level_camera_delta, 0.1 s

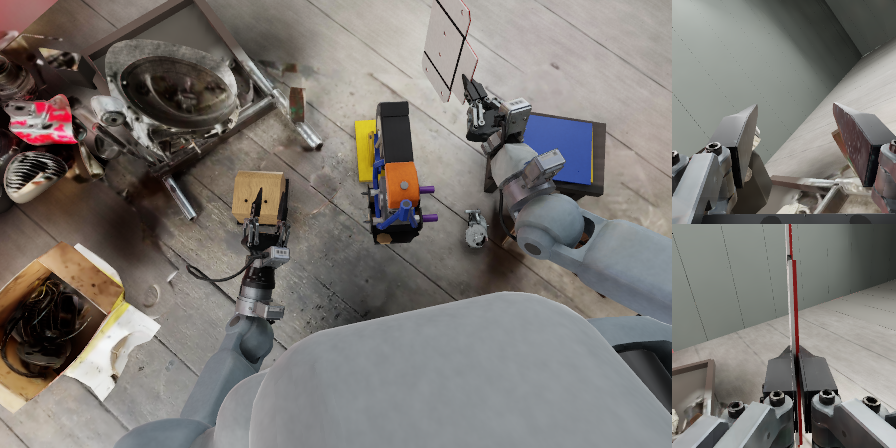R 227 731 444, -34 10 93, 94 7 34, 4. L -131 913 289, 15 -24 96, 82 58 2, 49. Camera 1203, 0 97 24, 100 0 0

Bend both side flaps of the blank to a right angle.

R477497492496499510496 L510500505504501503495
